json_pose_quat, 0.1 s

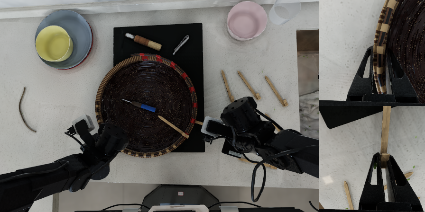R 248 -154 60, 9 22 -97, 93 -37 0, 7. L 268 215 47, 42 22 -88, 45 -89 -1, 14. Camera 297 -26 706, 6 9 -99, -6 -99 -10
{"right": {"position": [0.248, -0.154, 0.060], "rotation": [0.068, -0.821, -0.558, -0.099], "gripper": 0.007}, "left": {"position": [0.268, 0.215, 0.047], "rotation": [0.059, -0.943, -0.225, -0.236], "gripper": 0.014}}

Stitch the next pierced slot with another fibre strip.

{"right": {"position": [0.259, -0.125, 0.059], "rotation": [0.073, -0.819, -0.558, -0.108], "gripper": 0.000}, "left": {"rotation": [0.059, -0.944, -0.225, -0.236], "gripper": 0.000}}
